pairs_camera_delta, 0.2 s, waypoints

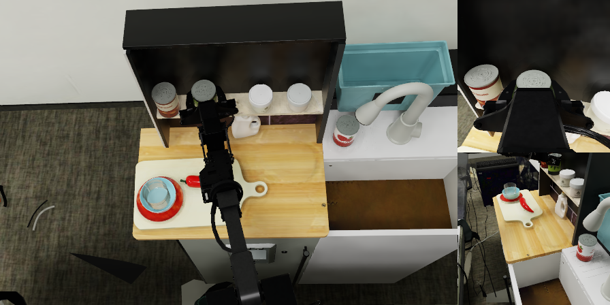R -43 -100 867, -17 -71 68, 98 -22 2, 43. Camera 937, -7 -39 -92

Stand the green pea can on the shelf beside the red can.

position x=+0 y=+0 z=+0 rotation rx=+0.0 ry=+0.0 rz=+0.0 grip=-42
